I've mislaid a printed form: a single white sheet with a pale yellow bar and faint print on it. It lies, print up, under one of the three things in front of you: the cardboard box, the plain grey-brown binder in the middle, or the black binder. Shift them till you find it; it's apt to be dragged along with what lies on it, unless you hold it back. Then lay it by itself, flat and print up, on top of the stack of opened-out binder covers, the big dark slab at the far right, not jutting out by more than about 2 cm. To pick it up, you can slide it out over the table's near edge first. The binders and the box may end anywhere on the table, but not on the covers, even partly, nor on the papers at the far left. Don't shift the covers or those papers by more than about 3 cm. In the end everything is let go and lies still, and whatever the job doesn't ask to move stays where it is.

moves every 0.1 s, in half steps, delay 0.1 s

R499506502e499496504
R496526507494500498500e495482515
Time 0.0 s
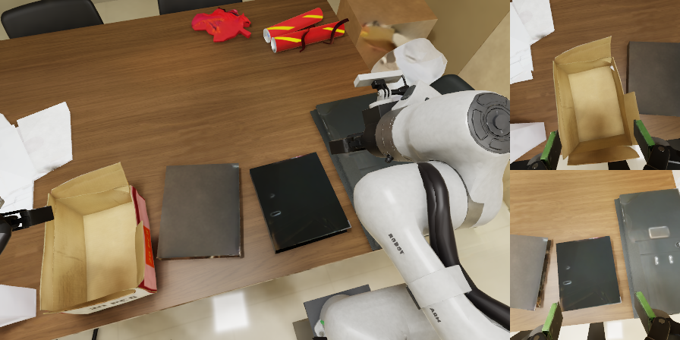C562 R556641344487586549596499527087e582600195 L385644300487587547597502524088e440600159

R493556517487500496500e490460537
R488586525481502494500e485438560
R485608527477502493500e480430576
R484628516473500492500e478430590
R486646506471500491500e473430605
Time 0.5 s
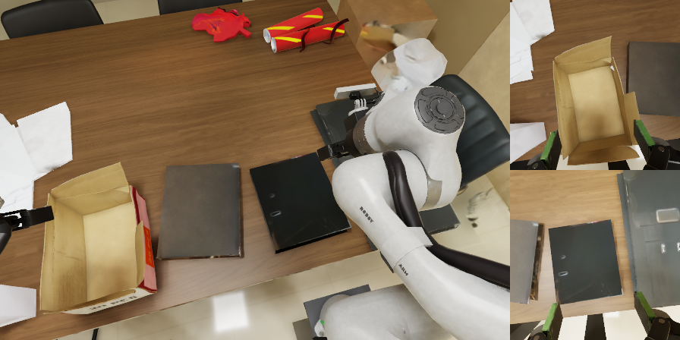C562 R554661348492593535596499526087e579590208 L385644300487587547597502524088e440600159

R487660494469502490500e470434621
R490670478468502490500e466442634
R494670460465500491500e465454644
R497666444465498491500e464468648
R500658429465500491500e464482646
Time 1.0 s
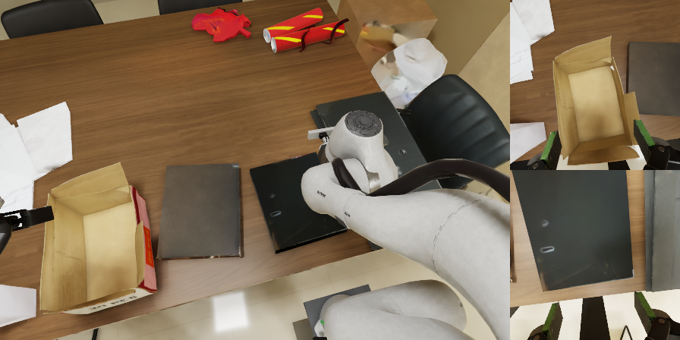C562 R552704340500600504596499527087e571575240 L385644300487587547597502524088e440600159

R501646416467500492500e464496640
R503630411471500493500e467508630
R506610409473500493500e470518614
R507590412477500495500e474522597
R505568426480500496500e480524577
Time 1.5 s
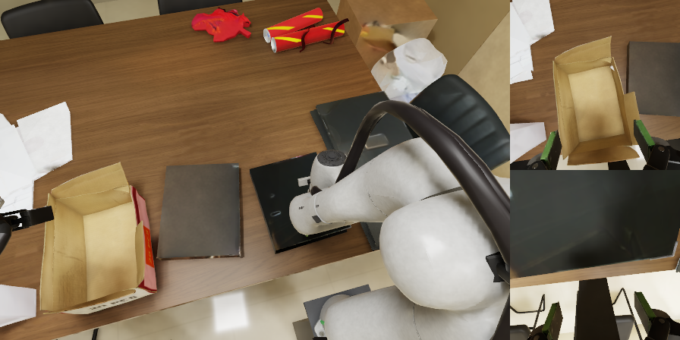C562 R554738317508596475596499528087e562576273 L385644300487587547597502524088e440600159

R503548444486500498500e484520556
R501526469492500498500e492512531
R501508490e497504510
hold
hold
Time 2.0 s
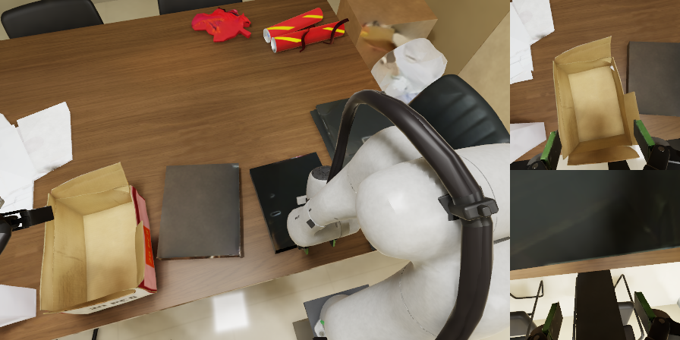C562 R554747307510594466596500528087e559580285 L385644300487587547597502524088e440600159

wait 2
R499528504510500503493
R498556508517500505493
R493568523519500506490
R487556546519500506495
R486536556515500505500
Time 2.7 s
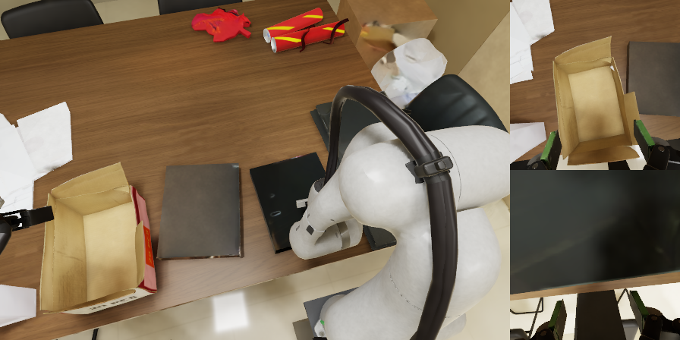C562 R553756310506597477596500528077e557585295 L385644300487587547597502524088e440600159

R487520553510500503500
R484508564508502501500
R479500579510502501500
R487502546
R489504543504500501500
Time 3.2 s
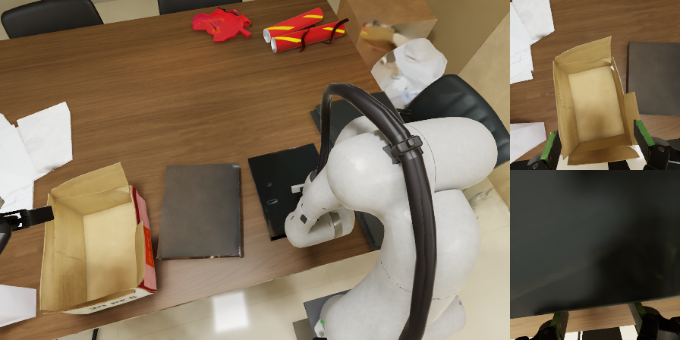C562 R549759326504599487596500527075e555590302 L385644300487587547597502524088e440600159

R486502556506502502500
R479502579508502502500
R487506546
R486506544503500503500
R484502556505502504500
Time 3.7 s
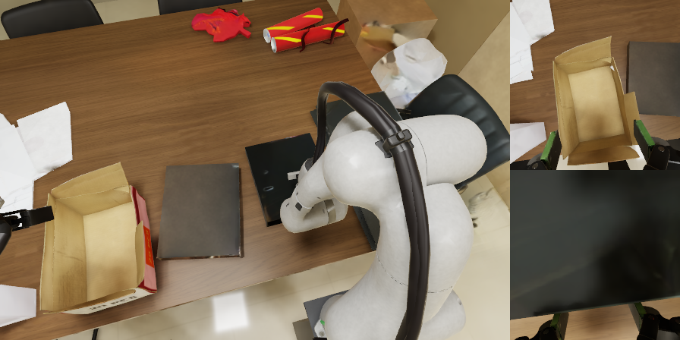C562 R546760339503600491596499527075e554592305 L385644300487587547597502524088e440600159

R479500573508502502500
R487504548
R487504534504500501500
R491502535
R490502539506500502500
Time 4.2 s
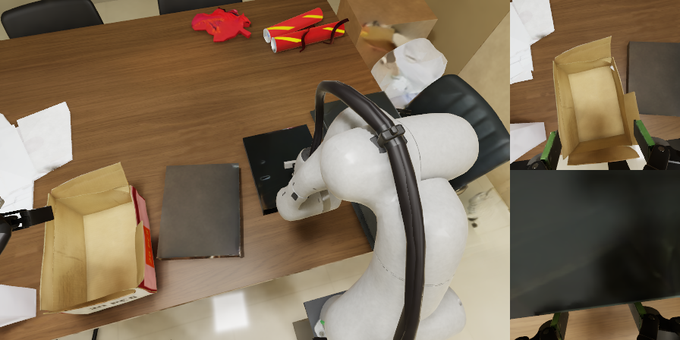C562 R542760351501600496597500526075e554594307 L385644300487587547597502524088e440600159

R492504531
R493504521
R494504519501502503500
R494502519
R495502517
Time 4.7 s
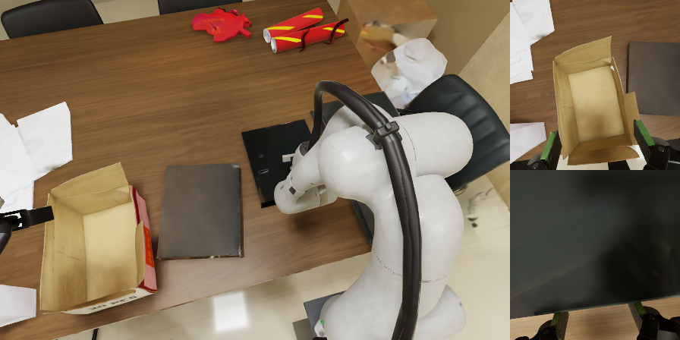C562 R541760357501600499597500525075e553596309 L385644300487587547597502524088e440600159

R495502517502500501500
R495504517
R496504511
R498502508
hold
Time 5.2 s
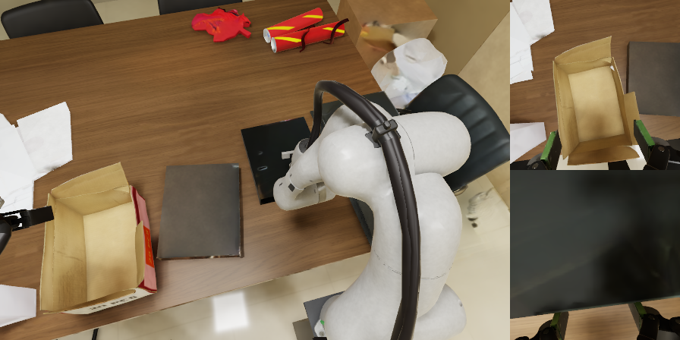C562 R540760360500600500597500525075e554596309 L385644300487587547597502524088e440600159

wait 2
R505472478
R511442457
R515418440
R515420440
R509460465
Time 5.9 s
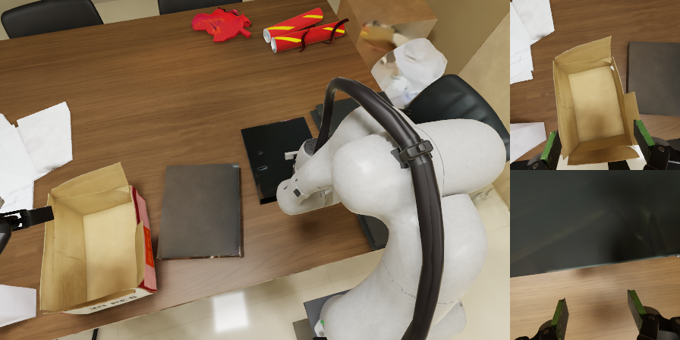C562 R542748353500600500597500525075e556588299 L385644300487587547597502524088e440600159

R504490489
R499508502
R497506501
hold
hold
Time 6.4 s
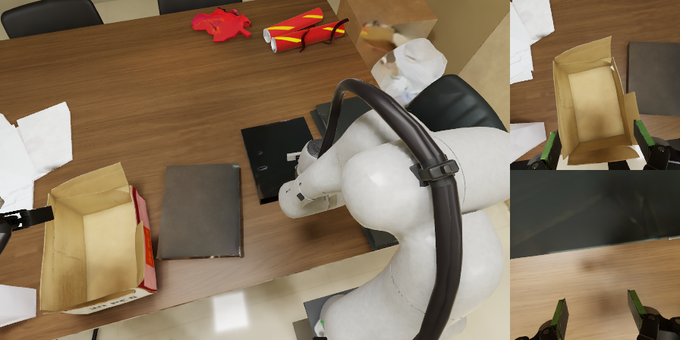C562 R543745350500600499597500525075e557584293 L385644300487587547597502524088e440600159

hold
R496500499e500500500
R484500499e496500501
R465502497e489502503
R447502496500502500500e482504503
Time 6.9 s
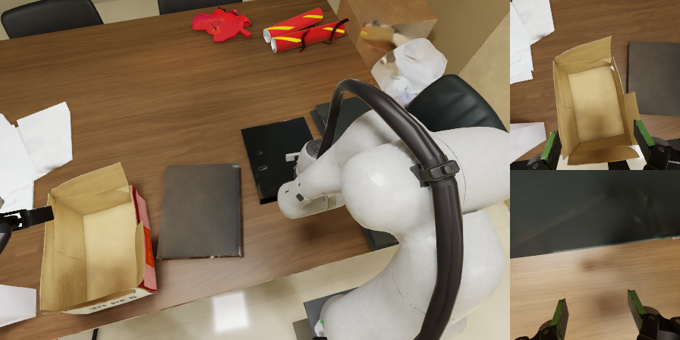C562 R541745349500600500597500525075e557584293 L385644300487587547597502524088e440600159

R431506493498504499500e477508507
R420508487498506499500e474510509
R407508481499506497500e470510507
R400508472499504497500e467510504
R393506466497506497500e463510503
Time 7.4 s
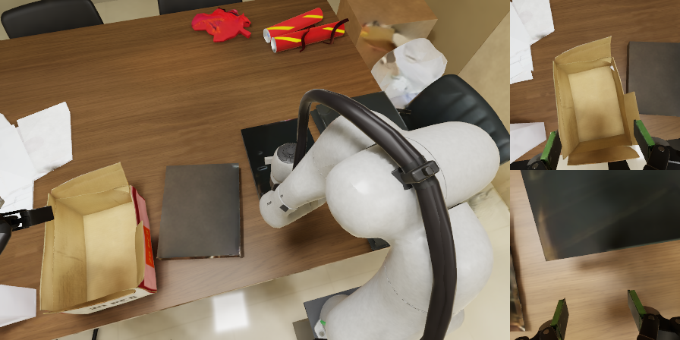C562 R521746345500600499598500522075e551585294 L385644300487587547597502524088e440600159

R389506461499508497500e461512502
R385506451499506497500e458512499
R387508441501506498500e457514497
R389506433499508497500e457514497
R393504428501508498500e459514496
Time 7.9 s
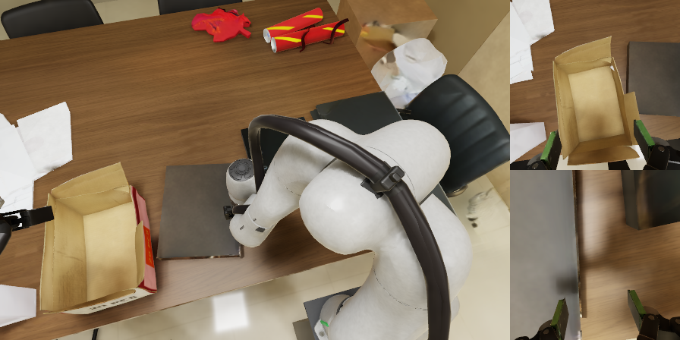C562 R491747332501600498599500516075e541588293 L385644300487587547597502524088e440600159

R398504424501508498500e461514492
R406504420503508499500e461514490
R415504418503508499500e461514490
R424502421503508499500e466512487
R433502426503508499500e468512488
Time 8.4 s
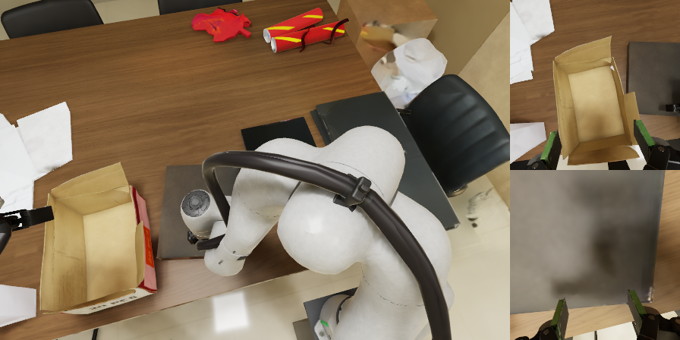C562 R466747311501600499600500509075e531591290 L385644300487587547597502524088e440600159

R442502431502506501500e472510489
R454500441502506501500e476510490
R466500454e482508492
R473502466e485506495
R483504480e490506499
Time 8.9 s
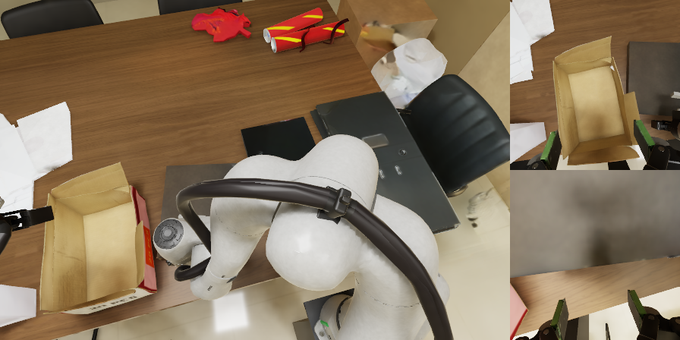C562 R453747294500600500600500504075e525592287 L385644300487587547597502524088e440600159

R495504494e496504501
hold
hold
hold
hold
R501528504
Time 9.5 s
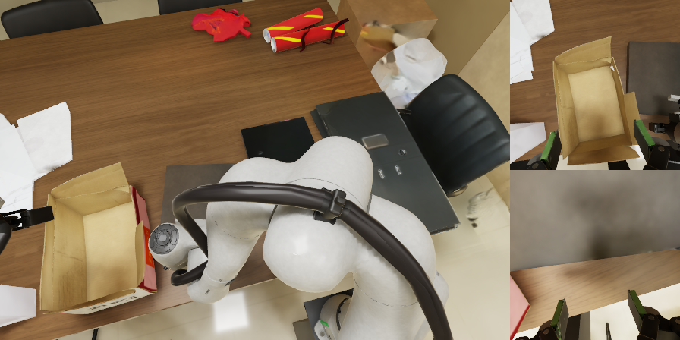C562 R452747293500600500600500504075e524594287 L385644300487587547597502524088e440600159

R500556506
R495566528
R493554550
R493534561
R495518557
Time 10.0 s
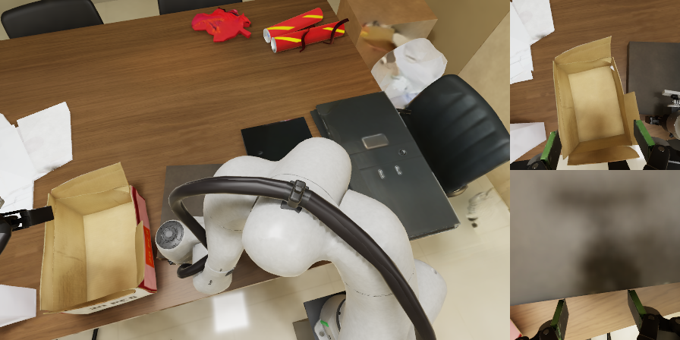C562 R452758300501600500600500504075e519601293 L385644300487587547597502524088e440600159

R495508563
R494498578
R498500547
R496502541
R494500551
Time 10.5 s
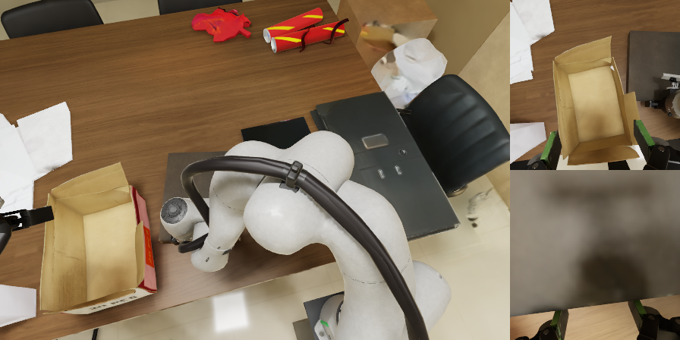C562 R452760314500600500600500504075e520605300 L385644300487587547597502524088e440600159

R494500578
R496502551
R496502541
R493500548
R495500570
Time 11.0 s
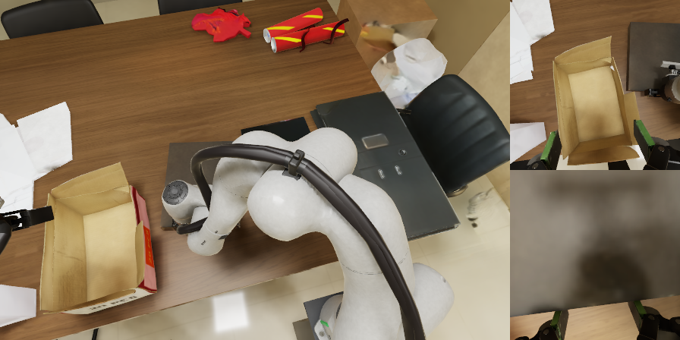C562 R451760328500600500600500504075e522608304 L385644300487587547597502524088e440600159

R496504551
R496502532
R493498527
R495498536
R499502531
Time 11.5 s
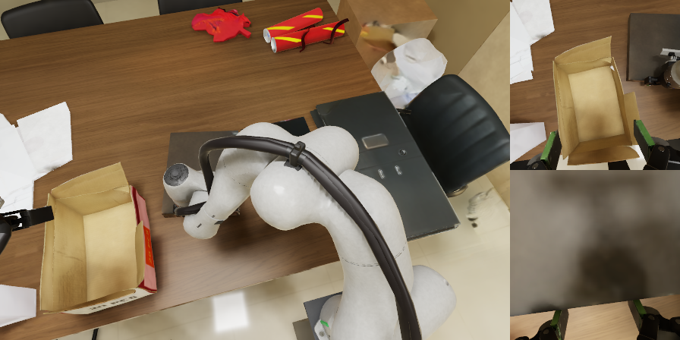C562 R450760340500600500600500504075e524611309 L385644300487587547597502524088e440600159

R498502520
R497500516
R498500514
R498500514
R498500514
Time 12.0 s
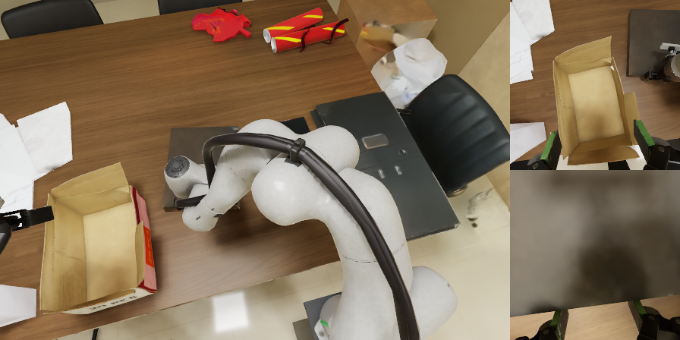C562 R450760345500600500600500504075e525613311 L385644300487587547597502524088e440600159

R497500516
R497502510
R497502503
hold
hold
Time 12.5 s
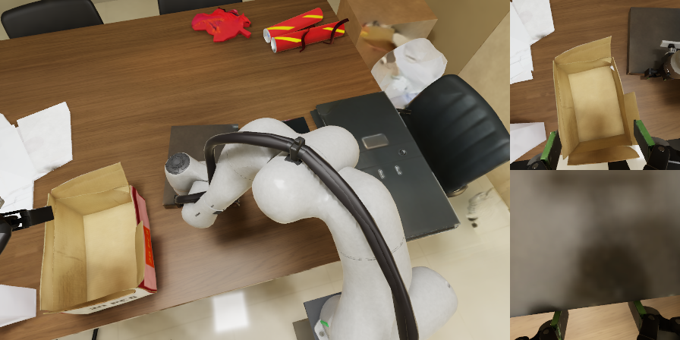C562 R450760348500600500600500504075e525614311 L385644300487587547597502524088e440600159

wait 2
L497502503e499496504
L491510514497496501500e493482517
L481524532497492503500e483462534
L475536551494488505500e472442554
L476548564494488505500e464432573
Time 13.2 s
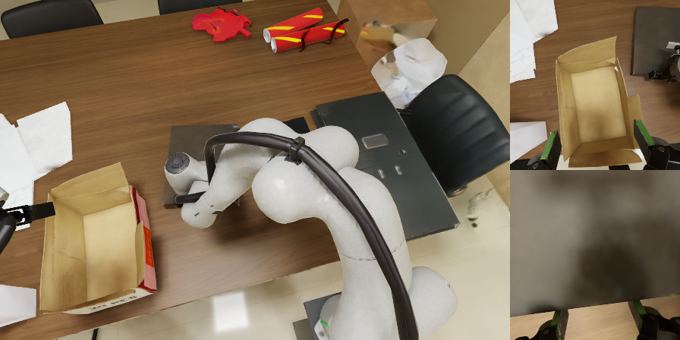C562 R450760347500600500600500504075e525614311 L383647304484588545596504527088e438596164

L478558571494488506500e461430588
L483572579496490507500e459430602
L494586584496492505500e457436616
L506598586497494503500e454444630
L518606581497498501500e456456637
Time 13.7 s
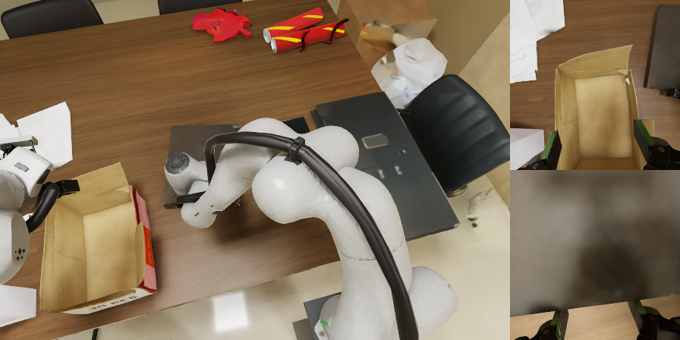C562 R450760347500600500600500504075e525614311 L379666322476589539593509535088e428579189

L535614576499500497500e460470638
L545620565497502495500e463484637
L553620552498504493500e469496631
L557612539499504491500e473506617
L555600524499504489500e481512601
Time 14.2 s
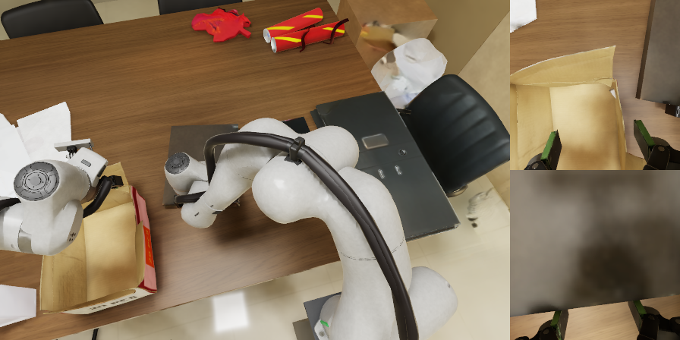C562 R450760347500600500600500504075e525614311 L390697338481591536594506534088e419574222

L550582514499502489500e485516581
L539560508499502491500e489514560
L523534505e494510534
L507510504e498504512
hold
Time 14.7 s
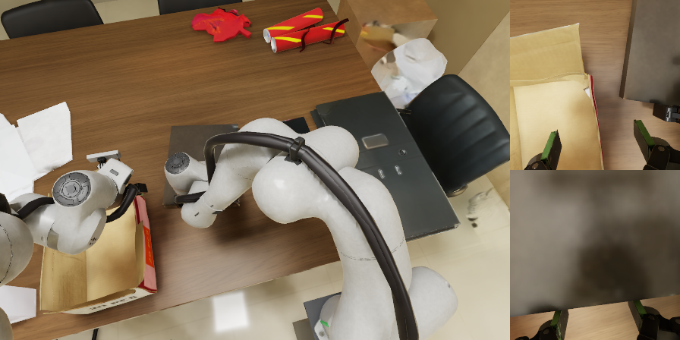C562 R450760347500600500600500504075e525614311 L400714341488593535595500532088e416577239

hold
hold
hold
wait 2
L501510498501500498490
L501522498501500498490
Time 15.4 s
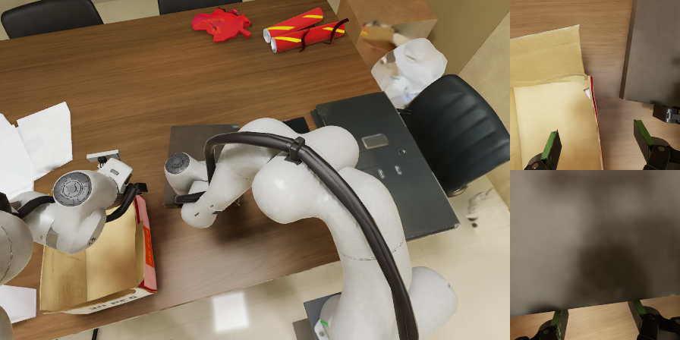C562 R450760347500600500600500504075e525614311 L400714341488593535595500532086e415577240

L502538501500500500475
L501546504500500500482
L499558508502500501475
L498566506502500501485
L499552504500500500494
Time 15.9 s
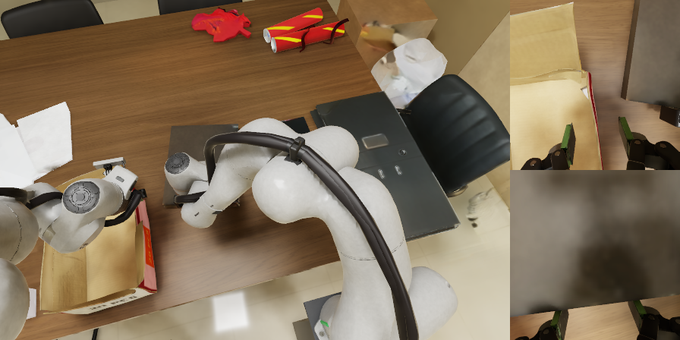C562 R450760347500600500600500504075e525614311 L401725340488593535595500532053e415581250

L499540508
L496532501
L497536497
L505534506e574540551
L499524504
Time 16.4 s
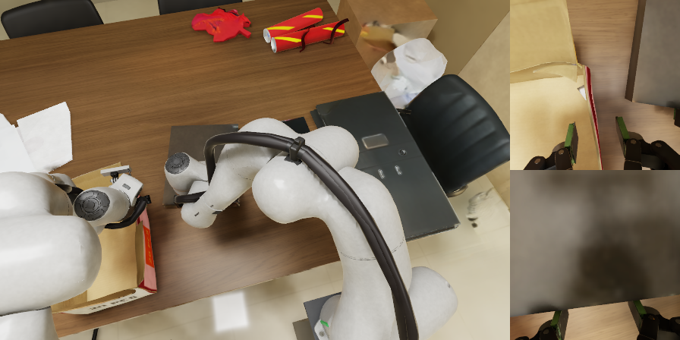C562 R450760347500600500600500504075e525614311 L401735341488593535595500532051e426589265

L493516502
L496514499
L500516500
L500518500
L500518500
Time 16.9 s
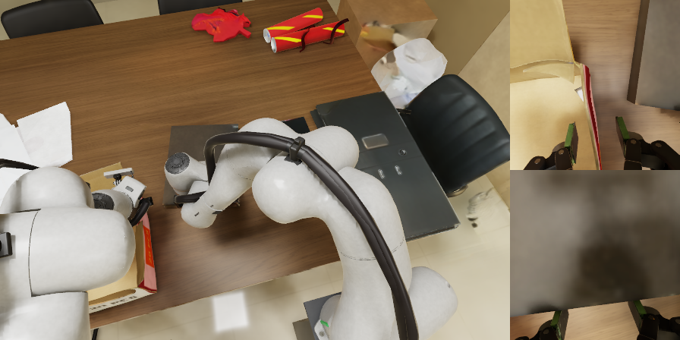C562 R450760347500600500600500504075e525614311 L400739341488593535595500532051e433594271

L500512500e498504506
L499504502500500500460e490496499
L498500499500500500460
L499500497500500500460
L503504499500502500463
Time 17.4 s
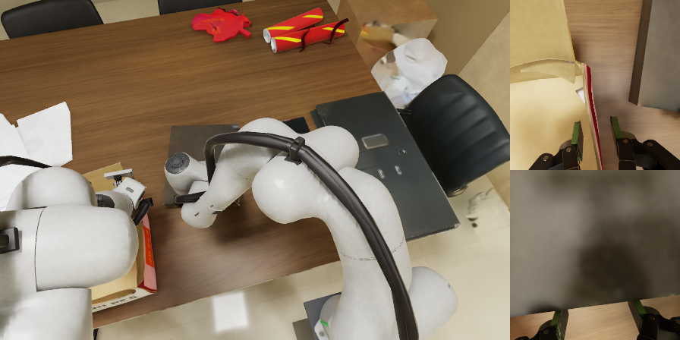C562 R450760347500600500600500504075e525614311 L400741341488593536595500532034e433596272

L501504498500500500471
L498502499500500500481
L499500502500500500490
hold
hold
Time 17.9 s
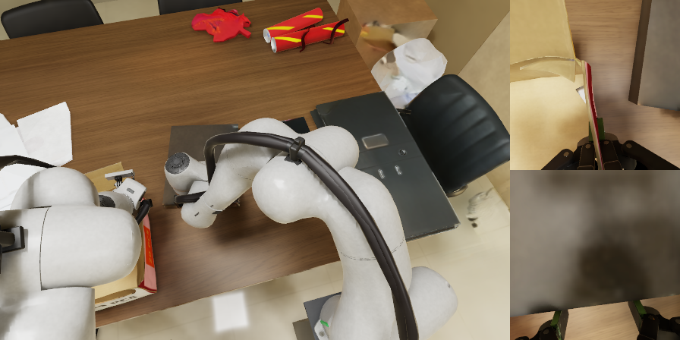C562 R450760347500600500600500504075e525614311 L400741341488593536595500532004e434596272

hold
hold
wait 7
L501472498
L501444498
L496444513
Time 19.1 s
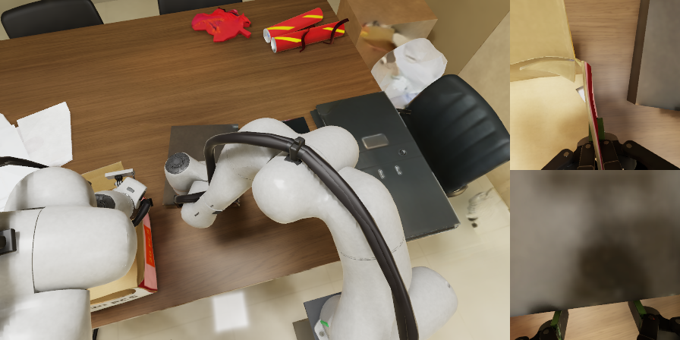C562 R450760347500600500600500504075e525614311 L401738341489593535595500532004e431594270

L489466522
L494490532e428490481
L502492526
L495478528
L495490542
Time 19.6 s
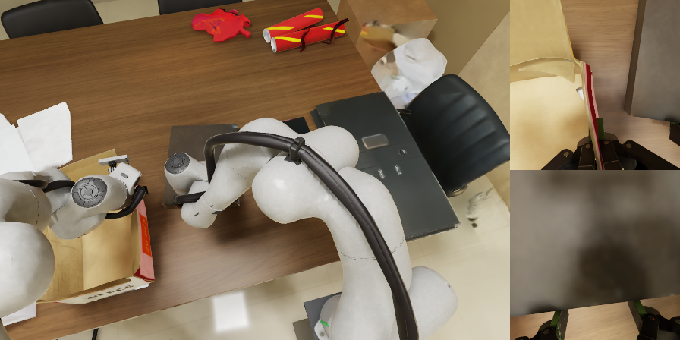C562 R450760347500600500600500504075e525614311 L399729348488593536595500532004e413586260

L495502563
L488508576
L494508544
R503500497500492500500 L495506542
R505498491500486500500 L494504553
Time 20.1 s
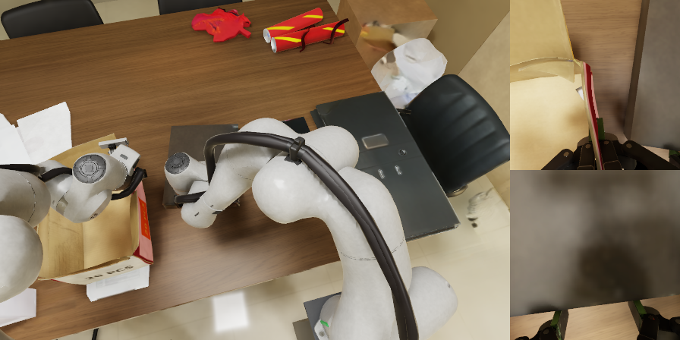C562 R450760347500600500600500505075e525614312 L396728361488593536595500532004e407590264

R506498489500486500500 L488504576
R504496493500492500500 L494510546
R505496491502488501495 L496508541
R507498485502480501495 L492504552
R509498480500476500500 L488504576
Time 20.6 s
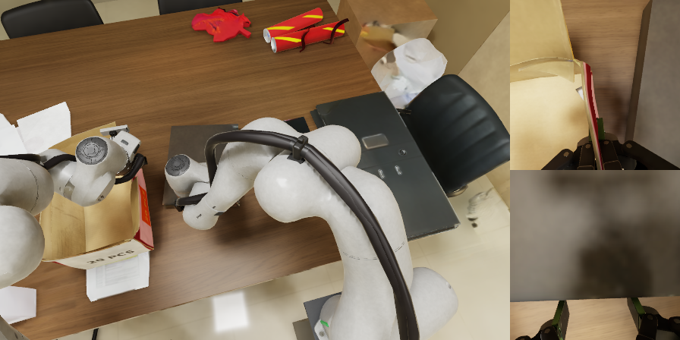C562 R450760345501600500598499518072e526613312 L394728375488593536595500532004e403594269

R506498489499486502500 L495510549
R507496492500486500500 L497508543
R509496486502478501500 L492504552
R507496479500476500500 L487504575
R506496489500486500500 L496512547
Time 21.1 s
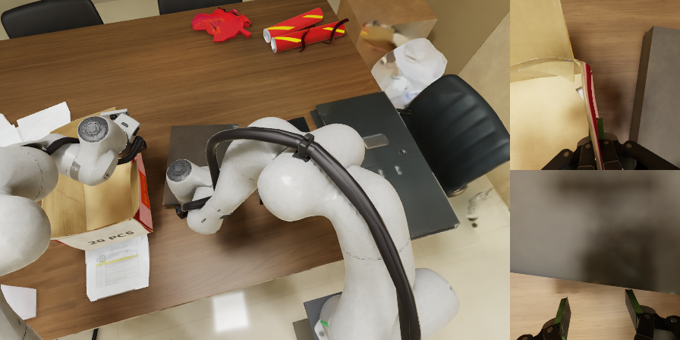C562 R452760341500600500593500536070e527612312 L391728390488593536595500532004e400602275

R507496490500484500494 L497512543
R509496484500476500494 L494508553
R509496480500476500495 L491508567
R510496480502474501500 L494518565
R512496476502466501500 L493518563
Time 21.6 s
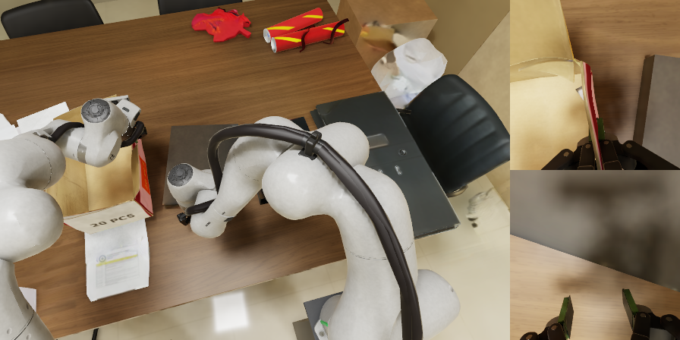C562 R453759337501600499585500553064e529610312 L388729404488593536595500532004e397612282

R512496470499464502494 L490518572
R512494475500464500494 L492522573
R509498486500480500500 L499518544
R508496482500480500500 L500516532
R509496478500468500500 L499514529
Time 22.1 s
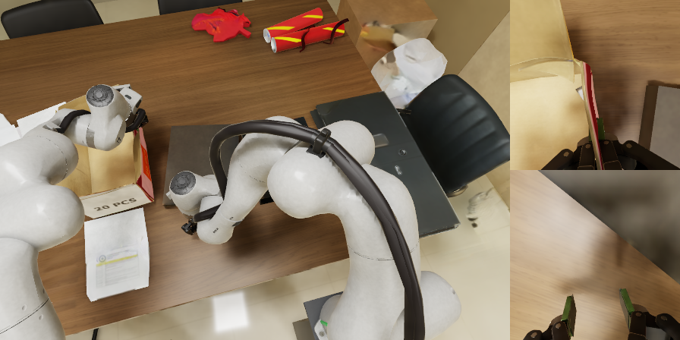C562 R455759332500600500567500574057e531609311 L385733419488593536595500532004e397626289

R513494471500464500494 L498522539
R512494476502468501494 L501526536
R507496485501480503500 L503518522
R509498484500480500500 L502512513
R509498484500476500500 L504516508
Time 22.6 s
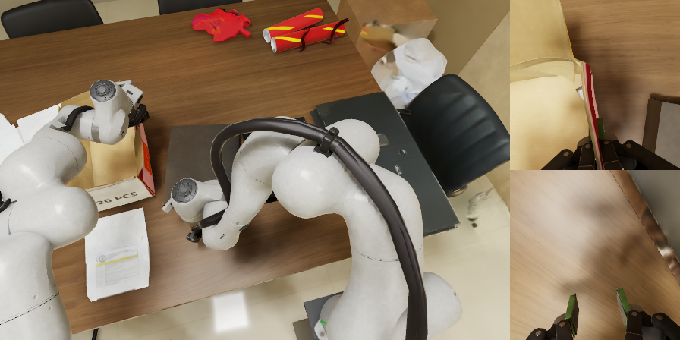C562 R457758326500600500545500589051e532607311 L384735426488593536595500532004e398636293

R510496482500478500500 L506520508
R505496491500488500500 L506516506
R505498491500488500494 L505510504
R506498489500484500494 L506512502
R509498484500482500500 L508516502
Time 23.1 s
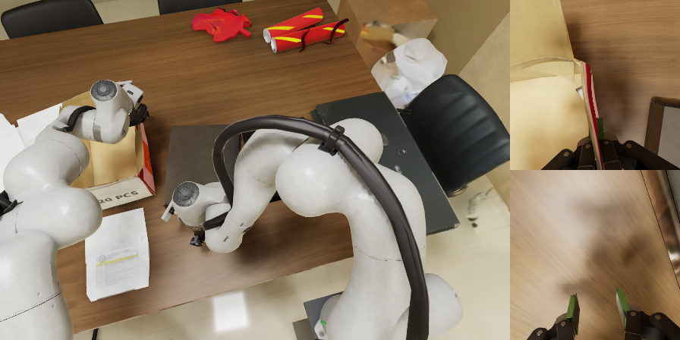C562 R458757323500600500530500596047e534606311 L384737428488593536595500532004e398639293

R509496486500482500500 L507518504
R506498494502490501500 L506512502
L506508500
L506506500
L506508500
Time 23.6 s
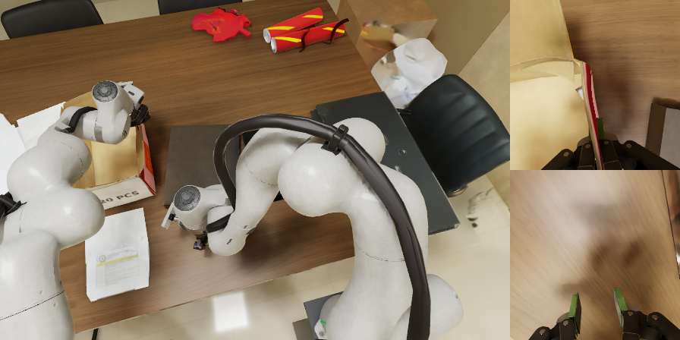C562 R460757321500600500520500598045e534605311 L384739428488593535595500532004e398641294

L506508500
L506508500
L504506499
hold
hold
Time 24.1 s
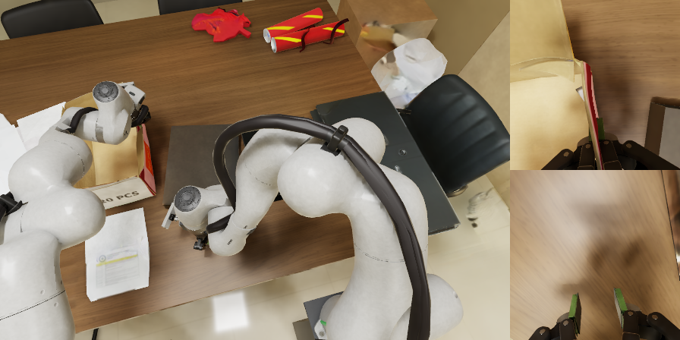C562 R460757321500600500520500598045e534605310 L384739428488593535595500532004e399641294

hold
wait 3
R473500500499494504500 L500500500500500500537
R443502501498490506500 L500500500500500500537
R422506500498488506500 L500500500500500500533
R425510499498488506500 L500500500500500500525
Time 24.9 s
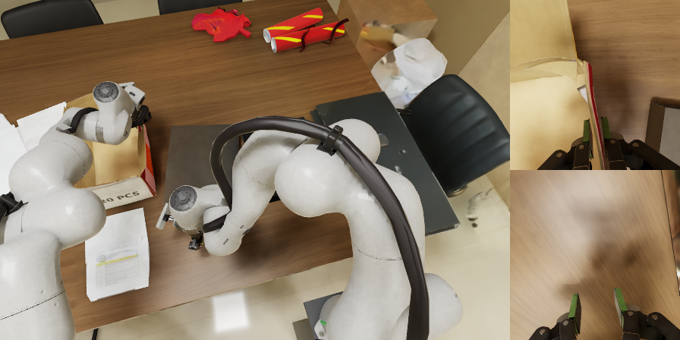C562 R453757321497600500516500599045e533607311 L384740428488593535595500532020e399641294

R427506500500488506500 L500500500500500500516
R458504501499492504500 L500500500500500500508
R454504500499492504500 L500490500
R441504500498490506500 L501482498
R422506500498488508500 L501474498
